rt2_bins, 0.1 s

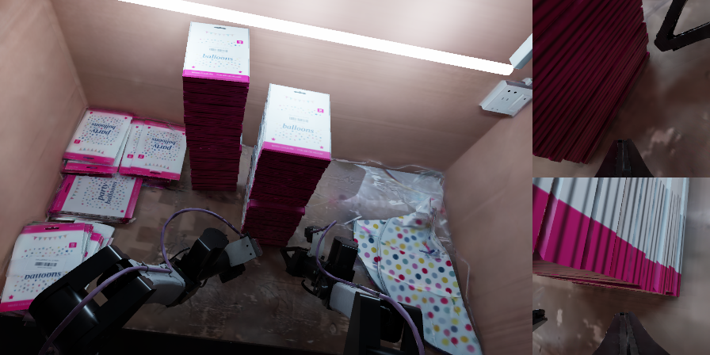R 349 -163 48, 56 60 -57, 19 -77 -62, 0. L 333 -60 54, 53 -65 -54, -83 -51 -21, 0. Camera 9 -8 893, 55 -8 -83, 8 -98 15

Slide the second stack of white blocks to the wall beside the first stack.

0 128 128 128 128 129 128 255 128 128 128 128 128 128 255
